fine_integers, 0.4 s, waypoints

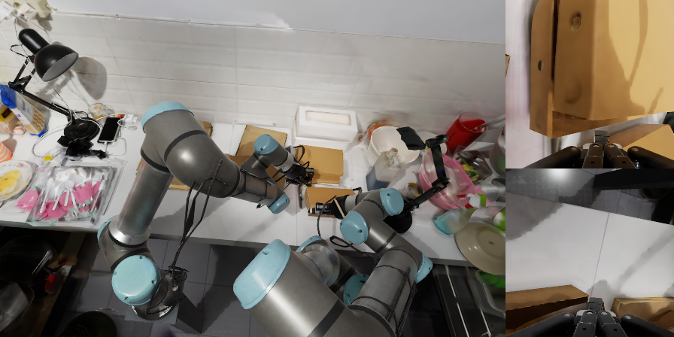R 312 -219 89, 27 50 -82, -14 87 48, 0. L 455 -209 44, 0 -64 -76, 0 -76 64, 0. Camera -165 -1 1015, 57 2 -82, 7 -100 2
31245,-21853,8874,-1025,27409,7309,0,45503,-20884,4396,24408,-36,28,37

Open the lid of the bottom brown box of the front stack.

31583,-21822,9746,-1031,27401,7274,0,45471,-20894,4383,24400,-38,18,0
